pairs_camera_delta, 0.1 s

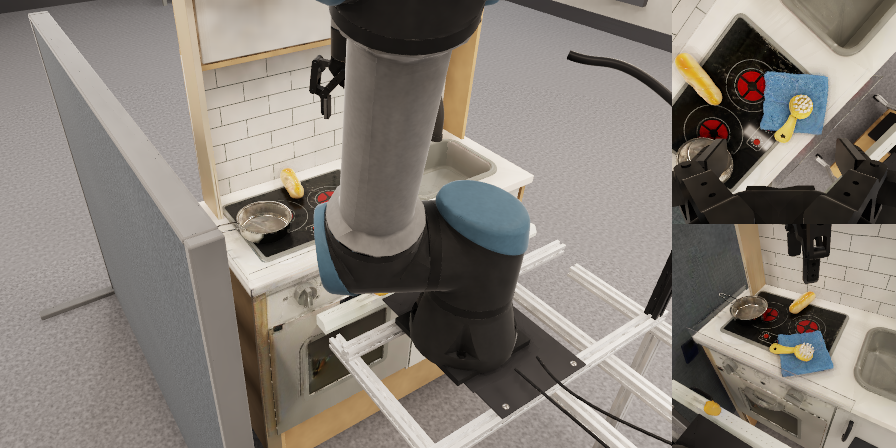R 30 -182 971, 1 81 59, 96 16 -23, 85. Camera 692, 0 -81 -59

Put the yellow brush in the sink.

position x=+24 y=+85 z=+57 rotation rx=+0.0 ry=+5.0 rz=+3.8
